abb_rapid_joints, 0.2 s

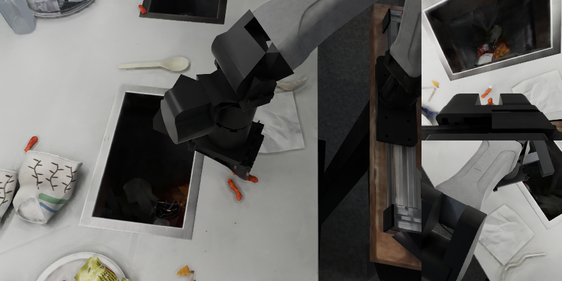R joints 35 109 80 -54 0 48, 264 227 47, 9 7 -99, -22 -97 -9, 8. Camera 273 495 650, 8 -46 -88, -98 -18 0
MoveAbsJ [35.1,109.2,79.7,-54.3,-0.3,47.9], vmax, fine, tool0;
g_MoveTo 8.0;

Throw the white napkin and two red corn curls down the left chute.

MoveAbsJ [29.8,119.4,95.1,-58.2,-0.8,48.5], vmax, fine, tool0;
g_MoveTo 6.5;
